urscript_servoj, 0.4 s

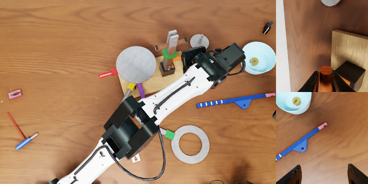R joints -25 58 52 -50 -1 0, 240 -369 199, 51 -25 -82, -45 -89 0, 49. L joints -53 145 132 -58 -41 27, 435 -114 105, 67 22 -71, -68 -20 -71, 14. Camera 35 35 898, 33 1 -94, 1 -100 0
servoj([-0.4422, 1.0132, 0.9126, -0.8676, -0.0089, 0.0022]) # right
rq_move(119) # right
servoj([-0.9175, 2.5326, 2.3025, -1.0179, -0.7187, 0.4764]) # left
rq_move(217) # left

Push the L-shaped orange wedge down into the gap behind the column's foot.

rq_move(118) # right
servoj([-0.9139, 2.5376, 2.2533, -0.9643, -0.7126, 0.4666]) # left
rq_move(255) # left
